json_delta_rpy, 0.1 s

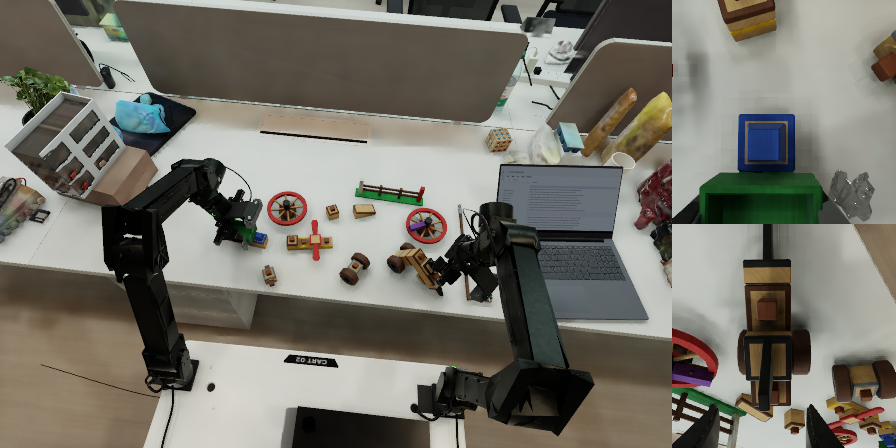R 279 -275 140, 25 30 -92, -76 65 0, 44. L 362 222 48, -7 -49 -87, -99 15 0, 52. Camera -101 -41 888, 52 3 -85, 9 -100 2

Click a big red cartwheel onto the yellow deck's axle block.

{"right": {"grip": 0.50}, "left": {"position": {"x": 0.3, "y": -0.1, "z": 1.7}, "rotation": {"roll": 0.0, "pitch": -0.2, "yaw": 0.0}, "grip": 0.11}}
